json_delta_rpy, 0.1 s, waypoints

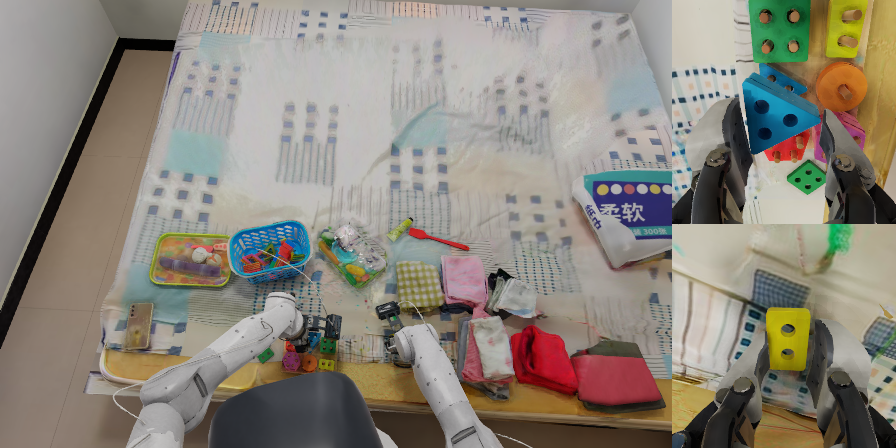R 391 -252 13, 27 8 -96, 26 -96 0, 26. L 387 13 93, -4 -29 -96, -99 14 0, 50. Camera 55 -38 1428, 47 -3 -88, -6 -100 0

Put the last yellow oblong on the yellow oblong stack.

{"right": {"position": {"x": -0.1, "y": 0.5, "z": 0.1}, "rotation": {"roll": -0.4, "pitch": 0.1, "yaw": -0.2}, "grip": 0.16}, "left": {"position": {"x": 1.7, "y": 2.9, "z": -10.0}, "rotation": {"roll": 0.7, "pitch": -0.3, "yaw": -0.7}, "grip": 0.35}}
